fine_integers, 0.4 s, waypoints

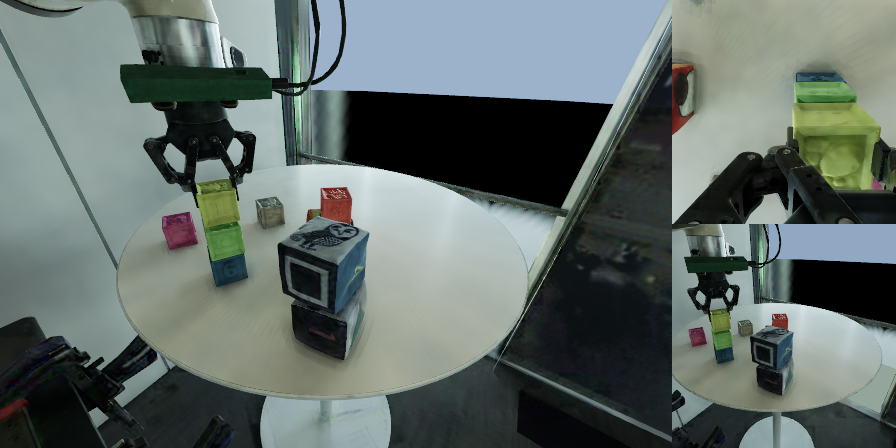R 440 1 156, 2 1 -100, -89 46 -2, 50. Camera 237 -361 324, 72 48 -49, 57 -82 3
44043,76,15580,-16296,26627,-91,4974

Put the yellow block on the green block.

43702,-11,14741,-16500,26704,-10,7978
